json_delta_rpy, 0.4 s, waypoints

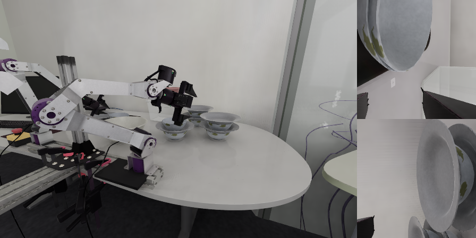R 242 -405 231, 85 -40 -35, -32 14 -94, 89. L 368 249 135, 83 -11 -55, 55 -9 83, 35. Camera -372 -583 348, 90 36 -27, 37 -93 0

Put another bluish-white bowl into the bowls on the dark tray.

{"right": {"position": {"x": -0.1, "y": 0.0, "z": -0.1}, "rotation": {"roll": -0.1, "pitch": 0.0, "yaw": 0.0}}, "left": {"position": {"x": -3.8, "y": -65.9, "z": 16.2}, "rotation": {"roll": -0.1, "pitch": 3.4, "yaw": -7.7}}}
